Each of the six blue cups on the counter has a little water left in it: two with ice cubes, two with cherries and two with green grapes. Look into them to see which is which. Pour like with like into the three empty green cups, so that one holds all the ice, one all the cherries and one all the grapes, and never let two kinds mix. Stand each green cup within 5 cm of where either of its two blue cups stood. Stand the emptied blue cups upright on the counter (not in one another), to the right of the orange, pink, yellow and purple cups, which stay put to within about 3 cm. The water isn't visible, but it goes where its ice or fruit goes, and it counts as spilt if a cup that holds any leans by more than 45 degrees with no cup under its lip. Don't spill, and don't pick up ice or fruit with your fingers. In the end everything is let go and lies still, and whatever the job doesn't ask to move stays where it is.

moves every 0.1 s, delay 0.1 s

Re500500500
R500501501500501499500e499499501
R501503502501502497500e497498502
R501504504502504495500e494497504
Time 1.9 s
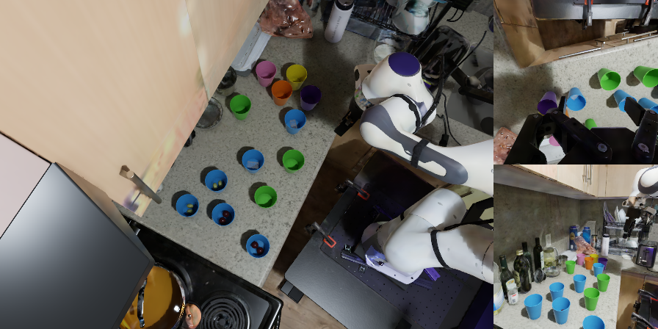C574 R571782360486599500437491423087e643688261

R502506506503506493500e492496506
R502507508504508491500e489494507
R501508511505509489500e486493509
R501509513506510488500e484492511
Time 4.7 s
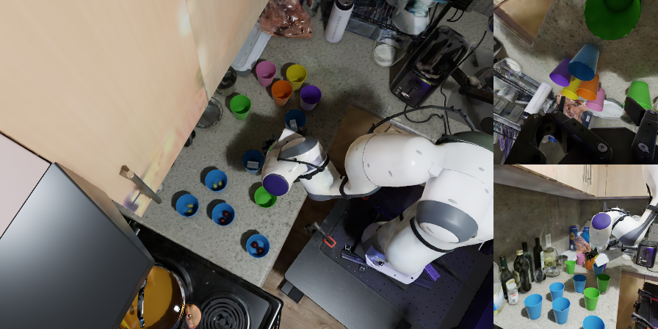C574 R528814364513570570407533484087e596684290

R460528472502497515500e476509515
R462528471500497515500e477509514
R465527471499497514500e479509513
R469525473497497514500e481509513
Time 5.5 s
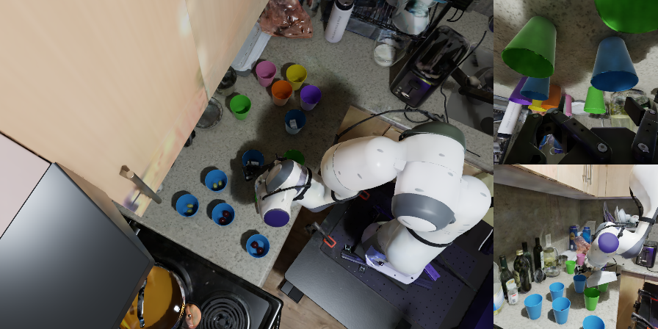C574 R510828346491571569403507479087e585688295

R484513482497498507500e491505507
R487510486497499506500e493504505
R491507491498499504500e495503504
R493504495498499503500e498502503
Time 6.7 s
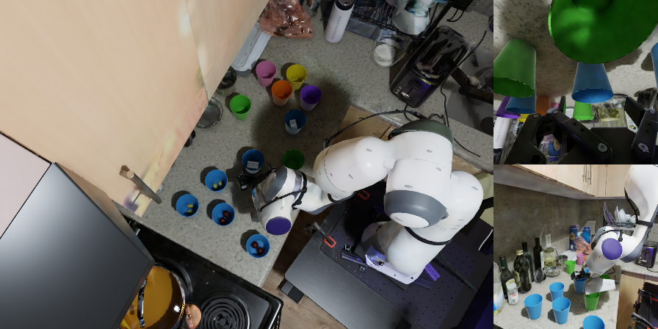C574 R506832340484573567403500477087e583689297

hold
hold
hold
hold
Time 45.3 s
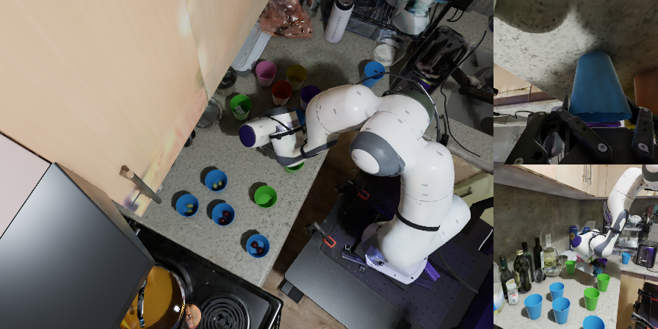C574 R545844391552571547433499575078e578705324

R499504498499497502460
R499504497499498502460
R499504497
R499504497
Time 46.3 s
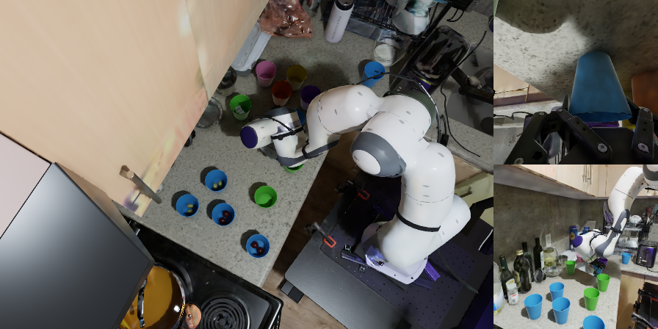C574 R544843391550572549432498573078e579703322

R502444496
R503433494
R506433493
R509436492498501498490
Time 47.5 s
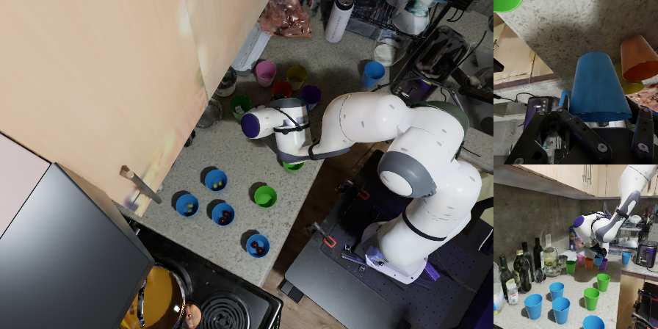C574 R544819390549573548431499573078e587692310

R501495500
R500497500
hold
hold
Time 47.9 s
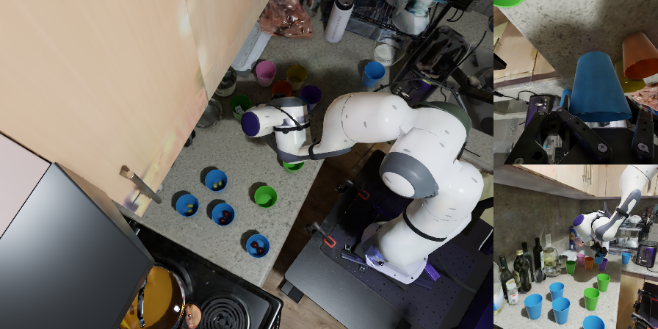C574 R545817390550572548431499573078e588692310

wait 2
R492502501
R485502502
R470502504500499500490
R457503507
R451505509500498499490
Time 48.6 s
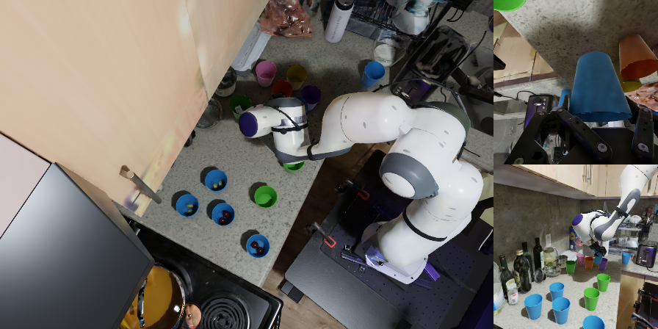C574 R540816390549572549431498572078e586693311

R446507510
R445509511499498499490
R445510511
R445510511497499501490
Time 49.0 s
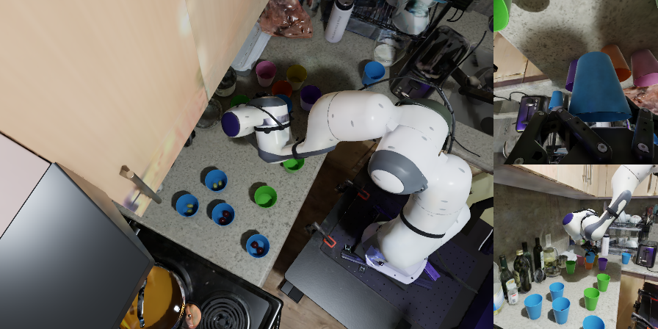C574 R526815391547572550429498570078e581697314

R444510511496499503490
R444509510492498506490
R444509509489498509490
R444509508486499512490
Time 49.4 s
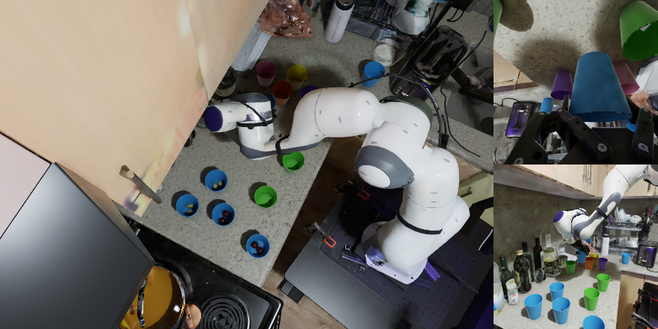C574 R512816393543578546427499568078e576702318

R443510508484499515490
R442513509482498518490
R443515509480498519490
R449517508480498520490
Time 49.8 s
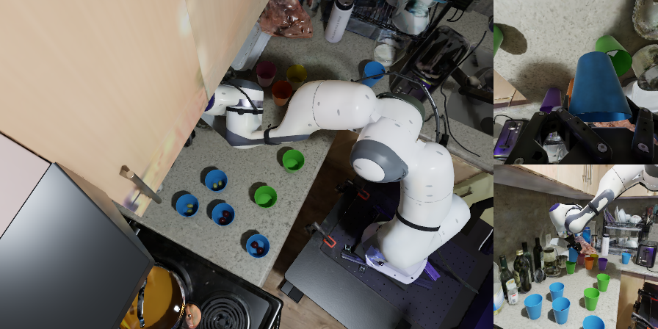C574 R497815392529590532426500567078e575706323

R455518506479498520490
R466519504479498520490
R475519503479498520490
R483519503479498520490
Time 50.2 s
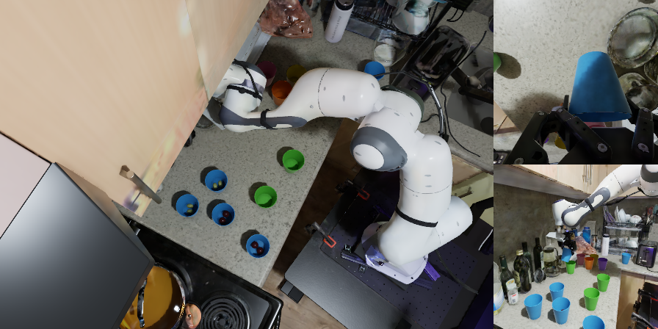C574 R488817392511599512424500565078e578710330

R488519502479498519490
R490520501479499519490
R490521500479499519490
R489524499478499519490
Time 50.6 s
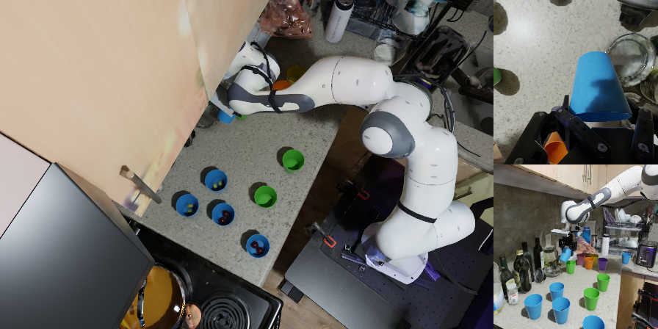C574 R487820392493599490422501563078e585713337

R489526498478499519490
R488527499478500519490
R488527499477500519490
R488524500477501519490
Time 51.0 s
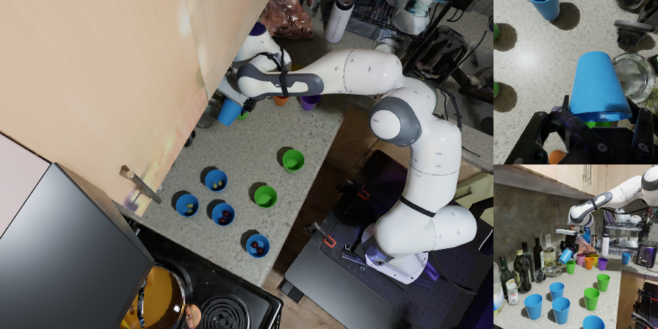C574 R486824390476592469420500560078e592721345

R490521501476501518490
R493516502475501517490
R495512504475501517490
R497509505475502517490
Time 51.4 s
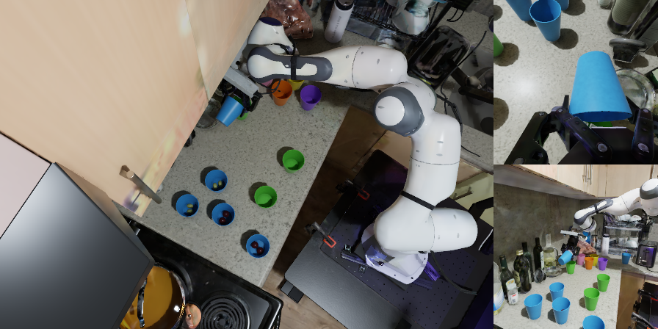C574 R484827390461577450420498560078e598732353

R498508506474502517490
R498506506474502516490
R498506506474502516490
R498504506474502516490
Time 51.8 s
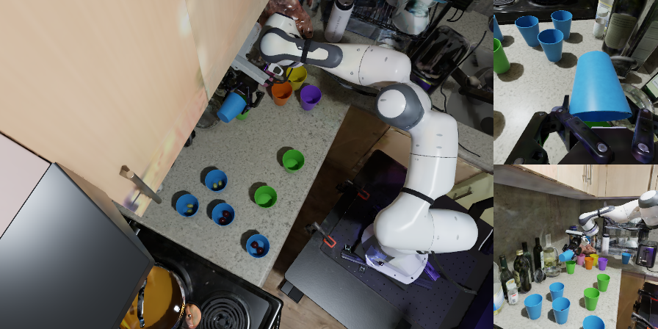C574 R485824391449556434420498560078e602745357

R499502506474502516490
R500502506474501515490
R501504506475501514490
R500509506479501510490
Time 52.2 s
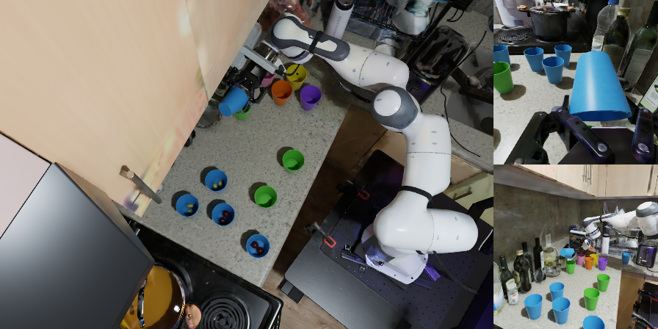C574 R486818392442529424420496560078e601759359

R498515504482501507490
R495519501488501503490
R494522498492501499490
R495522496495500497490
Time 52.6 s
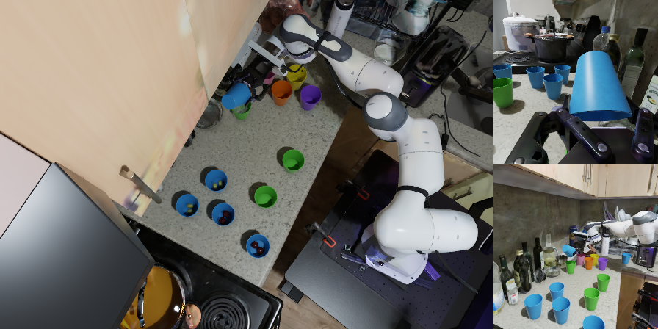C574 R486816395439513422421495561078e598769359

R497521495496500495490e485511495
R498521495496499495490
R499523494497499494490
R499522495498499494490
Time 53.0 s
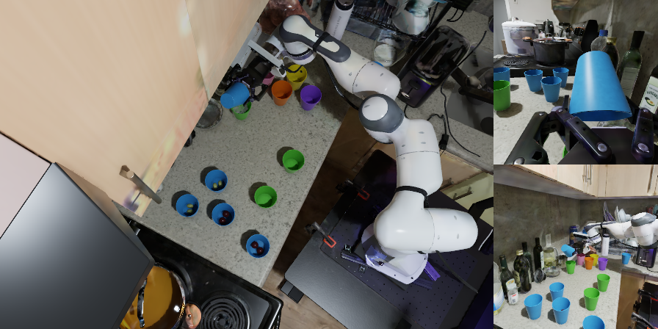C574 R486818394439512422421497561078e596771358

R499515496498500496490
R500508498498500497490
R501502500
R502499502
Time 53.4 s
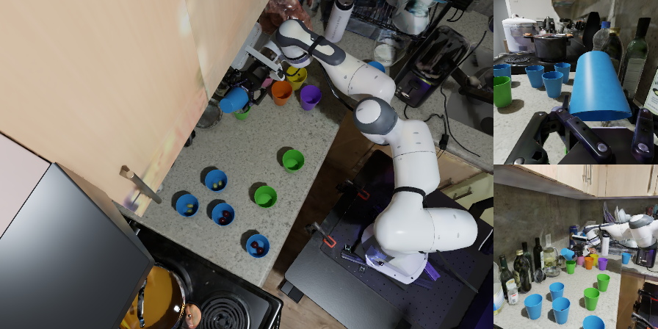C574 R485822393440513421421500561078e594773357

R501498501
hold
hold
hold
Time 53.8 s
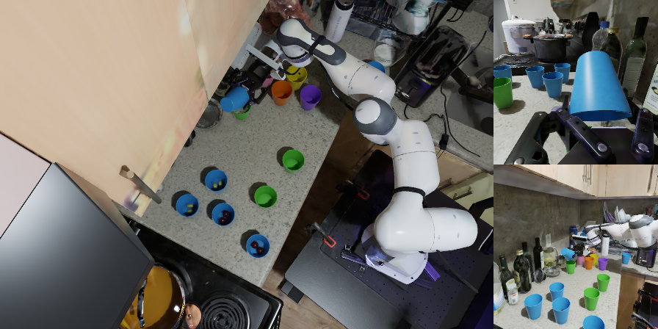C574 R486822394439513421421501561078e594772357

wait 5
R500500498504500497490
R499500497508500494490
R498504496514500489490
R499507495520500485490
R505511496524499482490
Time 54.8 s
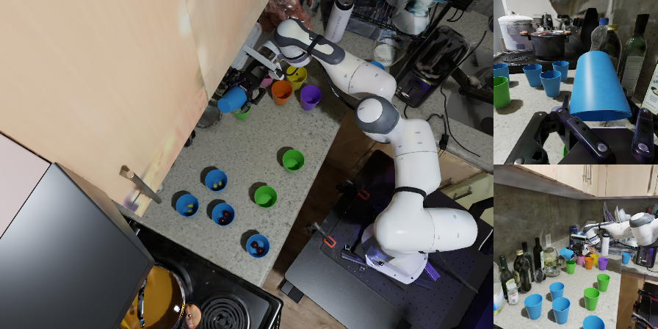C574 R483822393439521423422501562078e595767358

R511513497526497480490
R522512504527496479490
R530509511527495479490
R538506519528494480490
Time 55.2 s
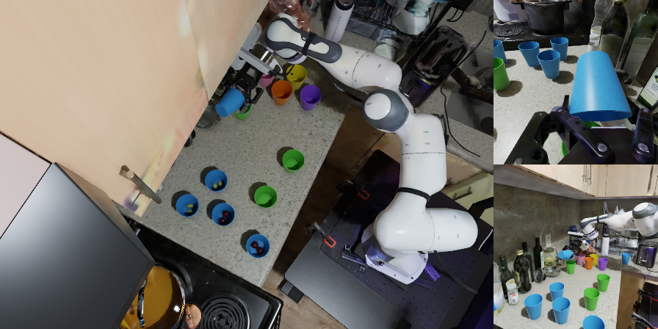C574 R485825394447548429420501560078e597754358

R542503525528493481490
R544502529528492482490
R544502531528492483490
R542500532527492484490
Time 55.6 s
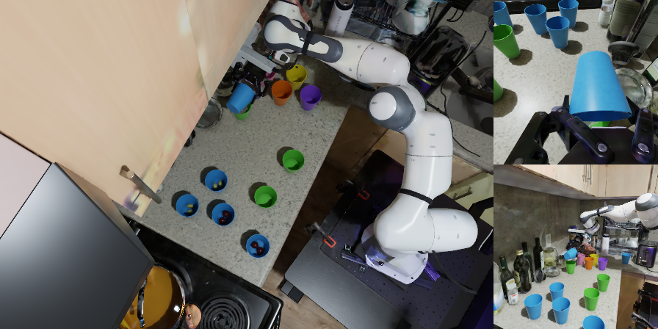C574 R496825402462571441416501555078e598742356

R541499532527492485490
R540495533527491486490
R539492533527491487490
R538488533526490488490
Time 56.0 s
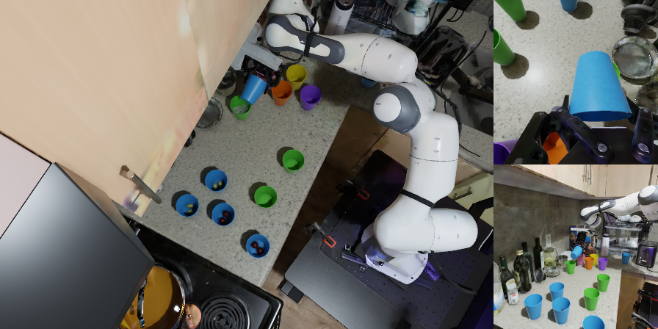C574 R508824413475587457414501551078e599733353

R538486533526489488490
R538486534526489489490
R538487534526489489490
R538488533526488489490
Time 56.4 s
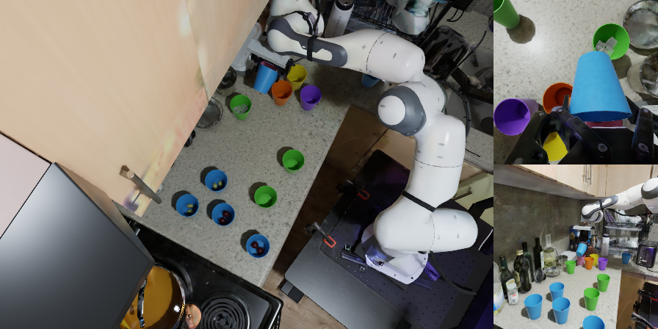C574 R518821423488596476412501547078e600725350

R538489533526488489490
R537490533526487490490
R537490532526487490490
R536491532525487491490
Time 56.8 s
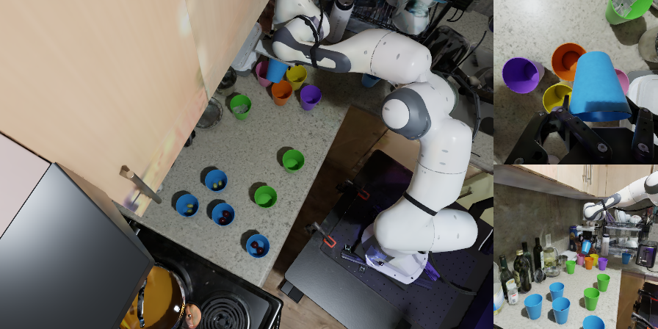C574 R529819435499600499409500541078e602718346

R535490531525487491490
R534491531525488491490
R532491530525488492490
R530491529525489493490
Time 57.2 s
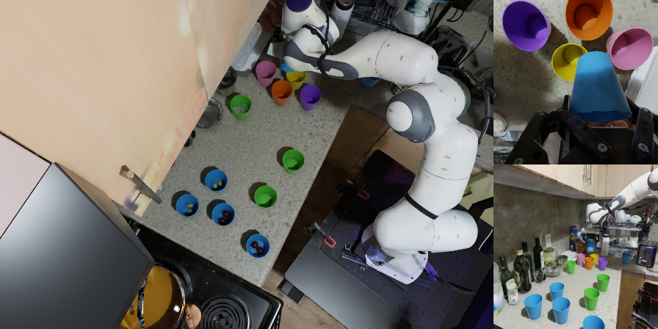C574 R541819447507597522406500534078e604713343

R528491528525489493490
R526492528525489493490
R523492527524489493490
R520493527523488494490
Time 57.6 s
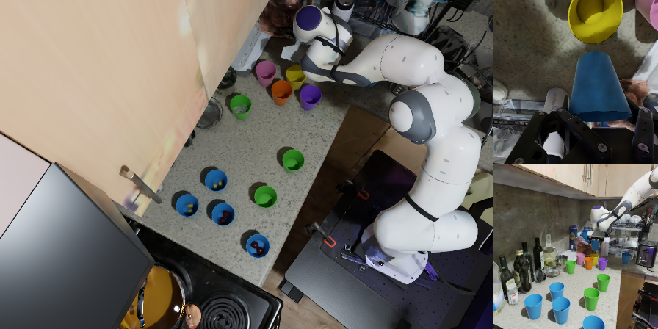C574 R554818458513588545404499528078e605711341

R517494527522488495490
R516495527519488496490
R515496526516488497490
R510503523511488498490
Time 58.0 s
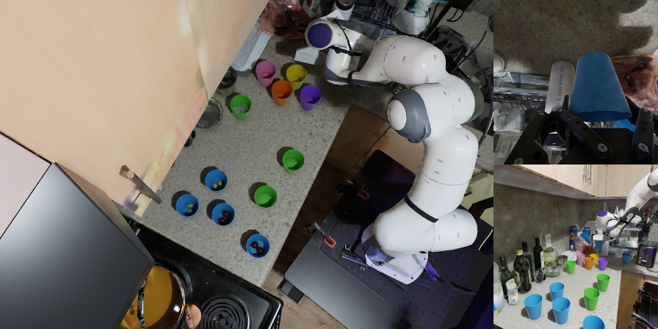C574 R565817468514577563403499523078e606711342

R504510521507488499490
R494524516504489500490
R485536512503491500490
R480545507502492501490
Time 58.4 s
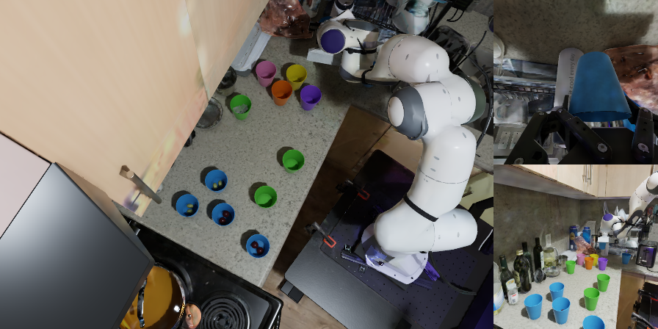C574 R573821473513573567402500519078e607715344

R477546505501492501490
R476537504501492501490
R476530505501492500490
R477524505502492500490
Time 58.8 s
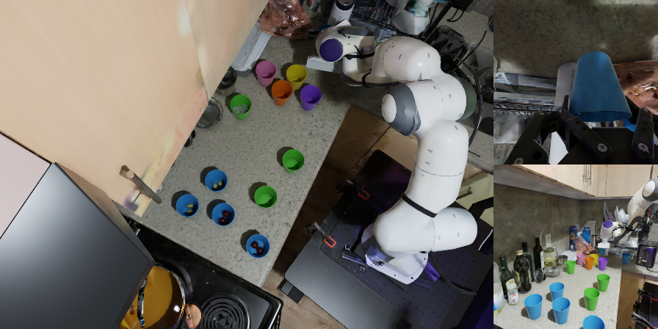C574 R573834473512574566402500519078e606721349

R477520504502493500490
R478518503502493501490
R478516502501493501490
R478514502501492501490
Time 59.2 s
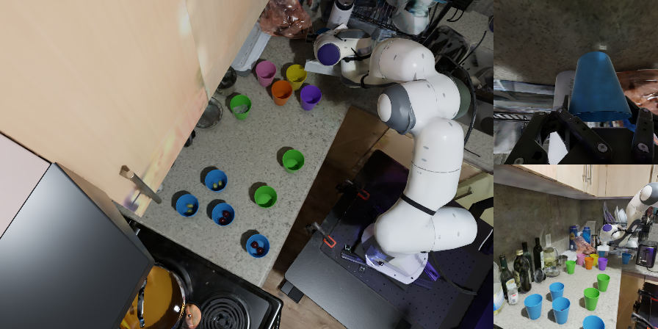C574 R572839473512573567402499519078e605725351

R479513501501492500490
R479513501501492500490
R479513500501493500490
R478511500501493501490
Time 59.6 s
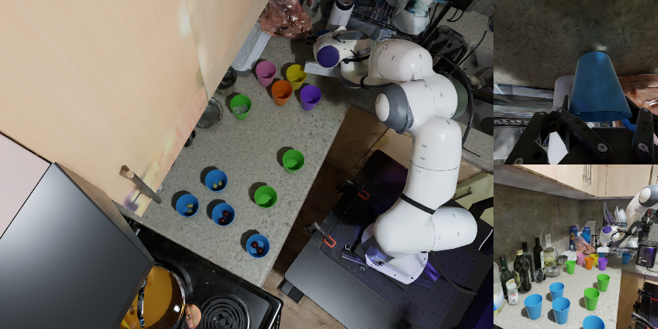C574 R572842474512573567402500518078e605727352

R478508500501493501490
R479506500501493500490
R479504500501492500490
R479503500501492500490
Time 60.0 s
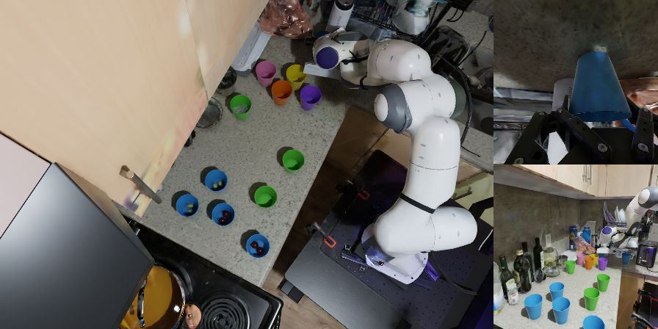C574 R571843474511573568402499517078e604728352

R483503500500494500490
R489503500500496500490
R494502500
hold
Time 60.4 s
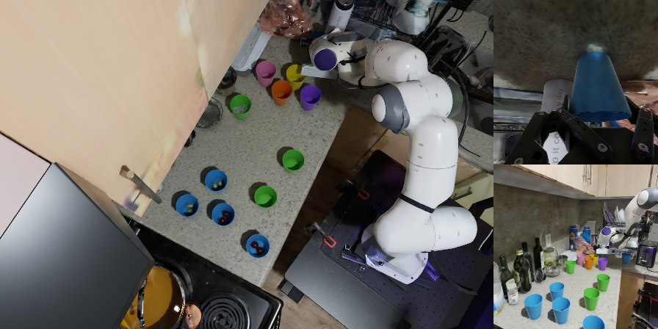C574 R567844474508572568401499512078e603729353

hold
hold
hold
hold
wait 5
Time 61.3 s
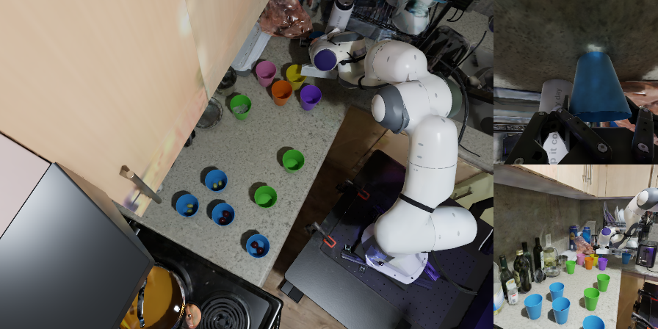C574 R567844474508572569401499512078e603730353

hold
hold
hold
R500500499500500500514
R500500499500500500510
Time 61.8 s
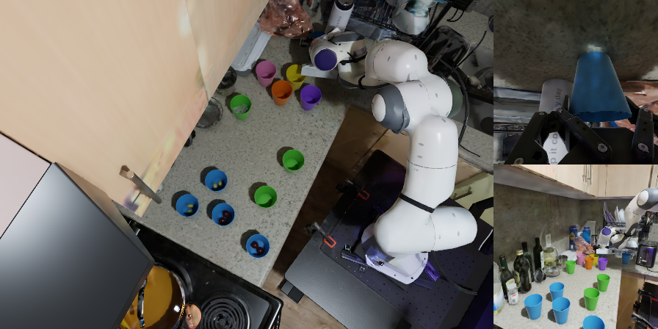C574 R567844474507572569401499512078e604730353

R501500499500501500510
R501500499500501500505
hold
hold
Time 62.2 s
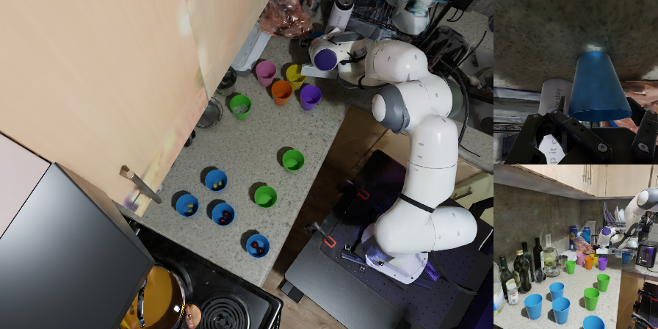C574 R567844474507573568401499512087e604729352

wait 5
R500490496
R500481493
R499467488
R499456484
R498451480499500500500
R496450476
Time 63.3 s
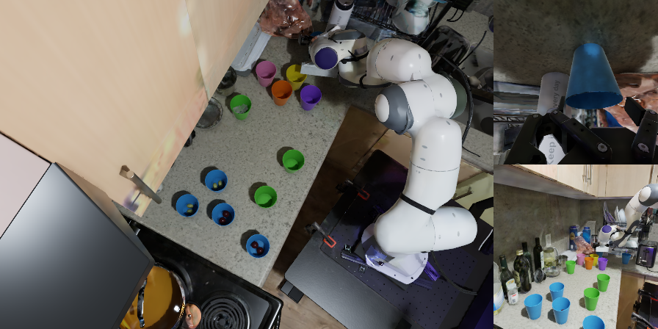C574 R565835472506572569401497512087e604723349

R491462471498497498500
R486473467497496498500
R480486462497495498500
R475493460497494498500
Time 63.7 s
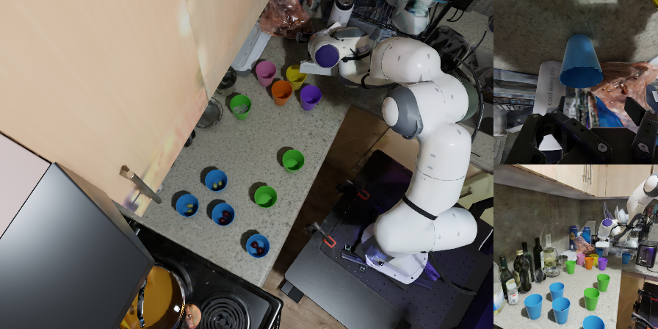C574 R559825465503573569400497508087e604714344

R473496459497494498500
R471496460498493498500
R470494461499493498500
R471493463499493498500
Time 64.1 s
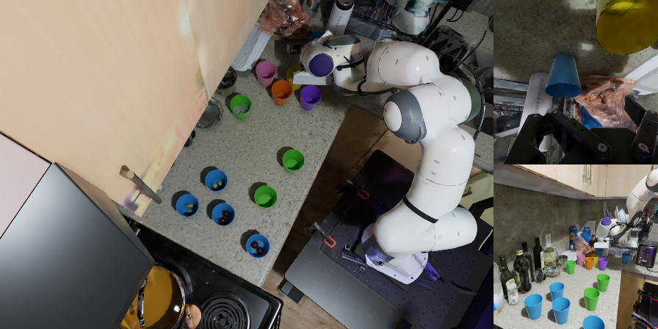C574 R549827453498575566400498500087e603710340

R472492464499494499500
R472492464500494499500
R472492465500494499500e487484481
R471492465500495499500
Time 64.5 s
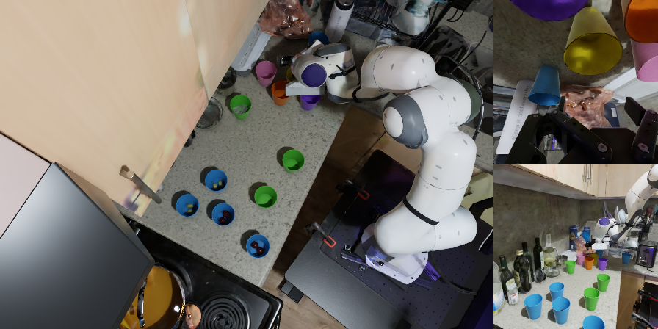C574 R539827442493577563400498492087e600707337

R470491465500495499500
R471491466500495499500
R472491466500495500500
R472492466500495500500
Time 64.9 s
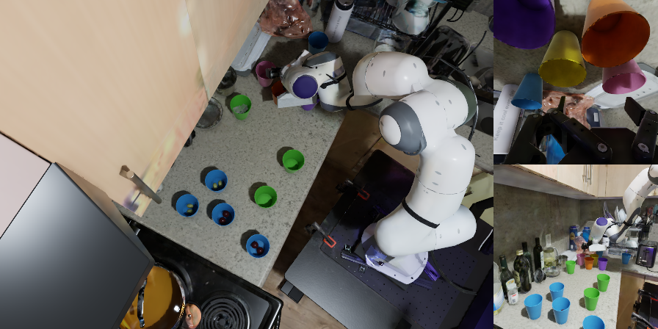C574 R529827431489578562401499484087e597704333

R472492466500495500500
R471492466500495500500
R470492467500495500500
R470492468500495500500
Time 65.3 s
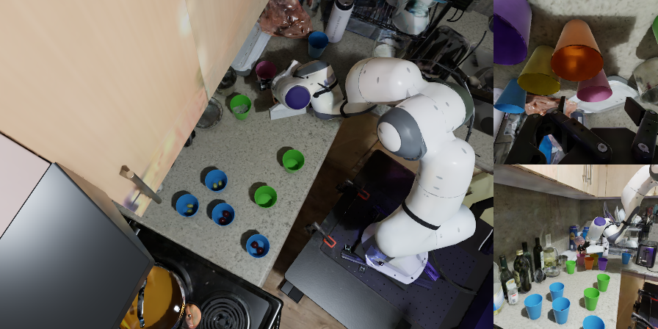C574 R519827420484579559403498477087e594702330

R470492468500496499500
R471492468500496499500
R471492468500496499500
R471495469500496499500
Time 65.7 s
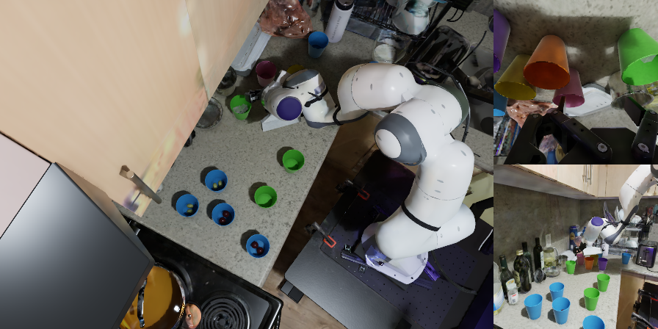C574 R509826409480580557405498469087e592701328

R473498471499496499500
R481498481
R485501485500498499500
R487504489
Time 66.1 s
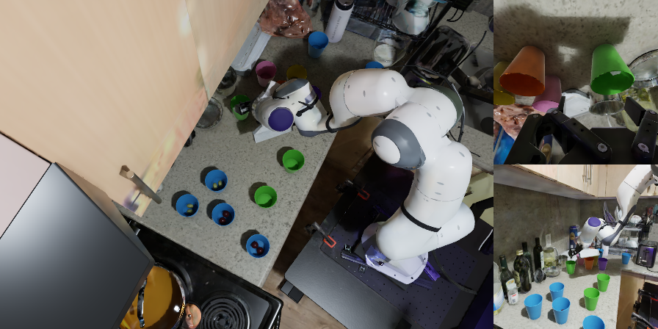C574 R501827400477581554407497465087e589701326

R487506490500499498500
R487506491
R489505495500499499500
R490505497
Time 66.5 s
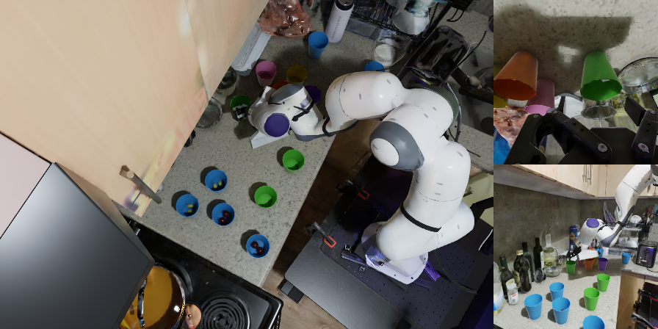C574 R498829395477581553407499462087e588701326

R492505499
R491505500
R490505500501500500500
R489505499
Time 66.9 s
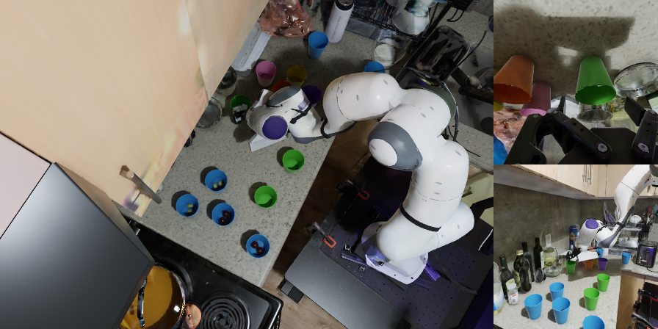C574 R497830393477582553408499461087e587702326

R489505500
R491503503
R492501505
R493500507
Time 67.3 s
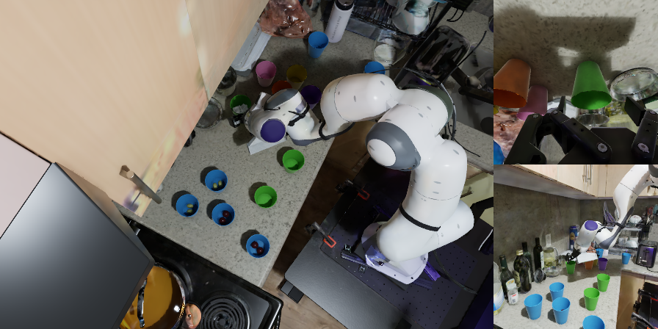C574 R496832392477582552408499460087e586703326

R493499507
R493499507
R494500505
R497501504
